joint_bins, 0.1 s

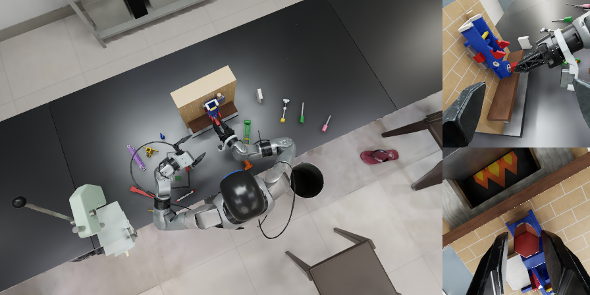R joints -47 -45 68 -28 -103 26 63, 342 -52 116, 95 19 -23, -5 87 48, 30. L joints -25 62 3 -27 -42 20 -55, 270 69 197, 32 -92 -21, -89 -21 -41, 81. Camera 17 69 1189, 20 -8 -98, -41 -91 -1

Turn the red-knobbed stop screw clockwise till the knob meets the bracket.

128 128 128 128 128 128 128 66 128 128 128 128 128 128 128 254
